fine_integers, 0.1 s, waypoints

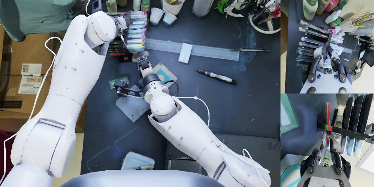R 608 12 39, 87 34 -35, 28 23 93, 21. L 683 59 138, 55 -30 -78, 21 -85 48, 0. Camera 185 -5 1017, 28 1 -96, 4 -100 0
60839,1156,3945,10930,18258,11730,2133,68304,5937,13759,25774,4848,7227,0

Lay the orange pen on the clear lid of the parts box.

61673,1096,3873,10986,18200,11740,0,68316,5914,13739,25781,4771,7368,0
